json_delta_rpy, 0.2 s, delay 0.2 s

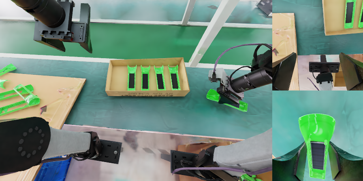R 289 -327 63, 6 33 -94, 96 -29 -4, 41. L 277 258 312, 44 1 -90, 3 -100 0, 87. Camera 23 28 549, 46 8 -88, 13 -99 -2

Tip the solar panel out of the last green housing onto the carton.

{"right": {"position": {"x": -0.3, "y": 0.1, "z": -0.3}, "rotation": {"roll": 0.1, "pitch": 0.1, "yaw": 0.0}, "grip": 0.00}}
